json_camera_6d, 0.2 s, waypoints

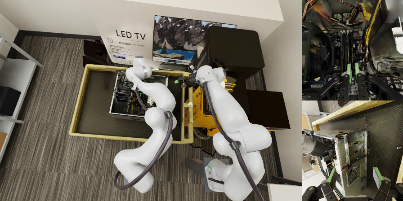R 218 -130 1129, -73 13 68, 68 30 67, 87. L -102 -51 1230, -5 76 64, -99 -10 4, 12. Camera 1218, 0 -30 -95
{"right": {"position": [0.218, -0.130, 1.129], "rotation": [0.113, -0.945, 0.308, 0.679, 0.300, 0.670], "gripper": 0.087}, "left": {"position": [-0.102, -0.051, 1.230], "rotation": [-0.098, 0.637, -0.765, -0.994, -0.100, 0.044], "gripper": 0.012}}

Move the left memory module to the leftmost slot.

{"right": {"position": [0.218, -0.130, 1.129], "rotation": [0.114, -0.945, 0.307, 0.680, 0.299, 0.669], "gripper": 0.088}, "left": {"position": [-0.100, -0.064, 1.194], "rotation": [-0.100, 0.638, -0.763, -0.994, -0.105, 0.042], "gripper": 0.012}}
